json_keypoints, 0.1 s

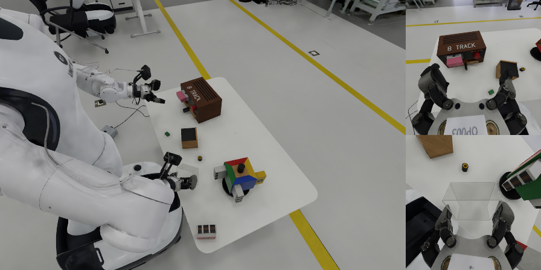R 366 -173 74, 71 36 -61, 61 -74 28, 99. L 399 239 220, 95 -10 -29, -10 -99 0, 120. Camera 281 -559 865, 24 57 -78, 92 -39 0
{"right": {"points": [281.2, -215.8, 147.0, 329.8, -128.7, 57.5, 403.0, -216.4, 91.1]}, "left": {"points": [285.1, 251.1, 255.4, 392.2, 169.7, 220.3, 406.4, 309.2, 220.2]}}

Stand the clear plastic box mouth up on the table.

{"right": {"points": [300.6, -207.3, 175.0, 333.0, -141.3, 64.4, 414.2, -209.3, 106.2]}, "left": {"points": [285.1, 251.0, 255.5, 392.2, 169.7, 220.5, 406.3, 309.2, 220.2]}}
